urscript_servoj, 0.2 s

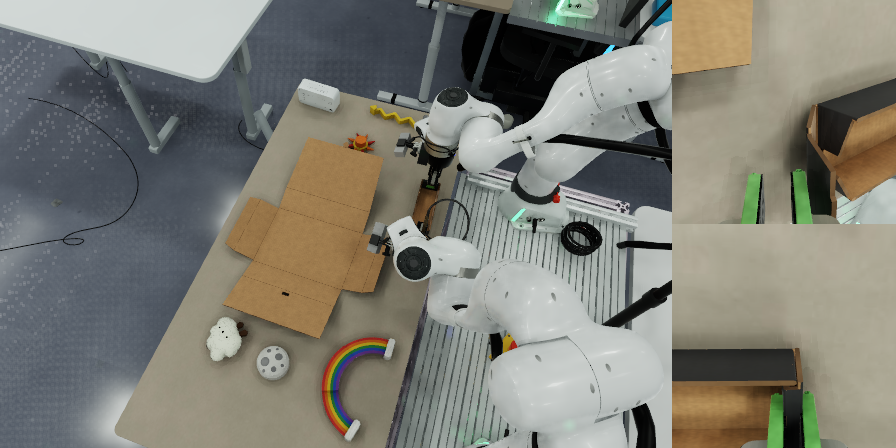R joints -8 -32 32 -165 25 133 2, 301 -293 31, 1 0 -100, 3 -100 0, 10. L joints -46 2 -12 -141 -72 162 9, 292 -73 38, 2 -57 -82, 2 -82 57, 17. Camera 305 570 1169, 16 -48 -86, -95 -32 0
servoj([-0.1365, -0.5637, 0.5623, -2.8768, 0.4364, 2.3136, 0.0376]) # right
rq_move(228) # right
servoj([-0.8034, 0.0277, -0.2161, -2.4585, -1.2522, 2.8260, 0.1484]) # left
rq_move(206) # left

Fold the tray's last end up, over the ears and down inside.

rq_move(255) # right
servoj([-0.8114, 0.0527, -0.2227, -2.4223, -1.2127, 2.8328, 0.0977]) # left
rq_move(198) # left
